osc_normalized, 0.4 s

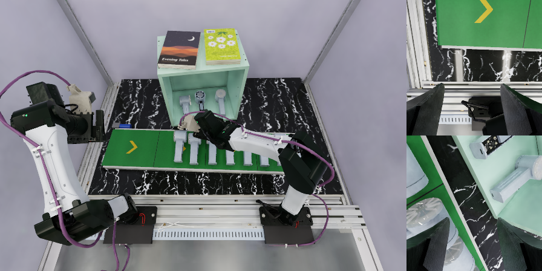R 362 -15 121, 72 25 -65, 69 -34 64, 54. L 208 388 275, 49 0 -87, 0 -100 0, 63. Camera -117 8 853, 51 1 -86, 1 -100 -1

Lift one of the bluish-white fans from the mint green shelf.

[0.056, -0.132, -0.046, 0.327, 0.007, -0.325, -0.23, 0.000, 0.000, 0.000, 0.000, 0.000, 0.000, -0.48]
